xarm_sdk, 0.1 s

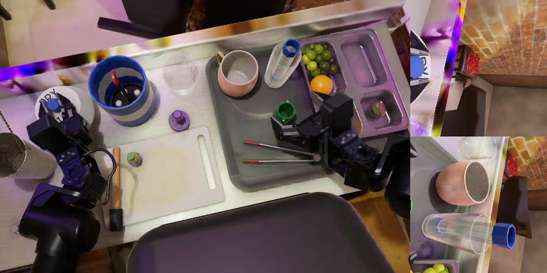R 343 -217 103, 81 29 -51, 34 -94 0, 102. L 444 294 120, 91 32 -27, 33 -94 0, 28. Camera 152 15 821, 22 -4 -98, -20 -98 0
right.set_servo_cartesian([343.1, -217.3, 103.1, -179.5, -59.6, 19.4])
right.set_gripper_position(813)
left.set_servo_cartesian([444.2, 294.2, 119.6, -179.8, -74.5, 19.3])
left.set_gripper_position(221)

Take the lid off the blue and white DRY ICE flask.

right.set_servo_cartesian([343.1, -217.2, 103.2, -179.6, -59.5, 19.4])
right.set_gripper_position(811)
left.set_servo_cartesian([449.3, 283.7, 90.4, -180.1, -73.7, 20.2])
left.set_gripper_position(64)
